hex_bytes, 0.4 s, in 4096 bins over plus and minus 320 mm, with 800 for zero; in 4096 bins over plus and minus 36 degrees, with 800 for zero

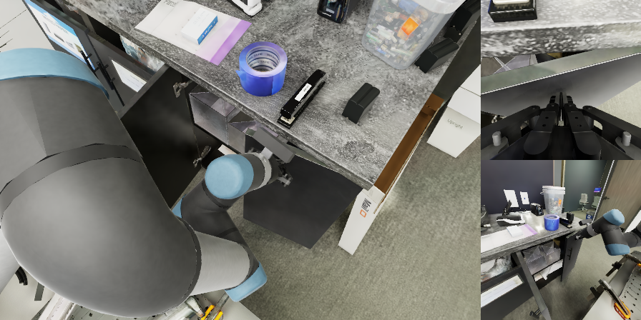R 93 789 368, 41 79 45, 74 0 -67, 1. Camera 713, 0 90 43, 100 0 0

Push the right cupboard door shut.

8307DE8357FC850805FF6
